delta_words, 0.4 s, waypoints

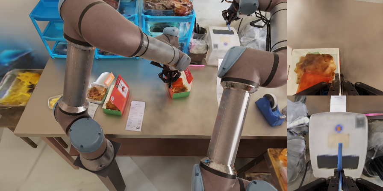R 499 611 1007, 2 94 34, -100 0 6, 6. L 144 812 685, 5 95 -32, -99 0 -15, 4. Camera 852, 0 80 60, 100 1 0

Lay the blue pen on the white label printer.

R right 1 down 5 away 2 tipaway 0 close 6 L right 1 tipaway 0 close 4
